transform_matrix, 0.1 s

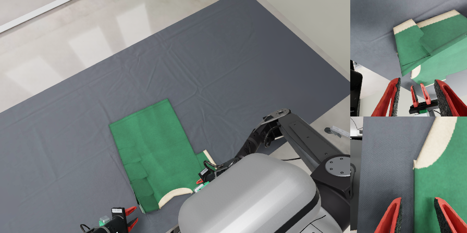R 156 -28 26, 8 50 -86, 100 -1 9, 33. L 224 240 119, 0 -54 -84, 88 -40 27, 35. Camera 218 67 926, 27 -19 -94, -58 -82 0
right matrix: -0.039 0.996 0.084 0.156 0.867 -0.008 0.498 -0.028 0.497 0.093 -0.863 0.026; gripper: 0.033
left matrix: 0.483 0.876 0.003 0.224 0.735 -0.404 -0.544 0.240 -0.475 0.265 -0.839 0.119; gripper: 0.035

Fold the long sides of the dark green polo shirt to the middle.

right matrix: -0.040 0.995 0.088 0.156 0.866 -0.009 0.500 -0.029 0.499 0.096 -0.861 0.023; gripper: 0.032
left matrix: 0.484 0.875 0.004 0.224 0.735 -0.404 -0.544 0.240 -0.475 0.266 -0.839 0.119; gripper: 0.036
